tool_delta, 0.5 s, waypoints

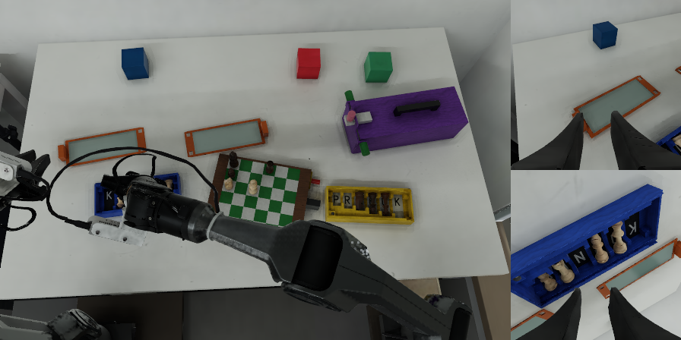R -222 779 276, -31 84 45, -89 -42 17, 23. L -414 737 314, 30 49 82, 94 0 -35, 23. Camera 853, 0 93 37, 100 0 0

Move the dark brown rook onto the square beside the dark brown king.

R431407446508528572501 L500500500500500500501
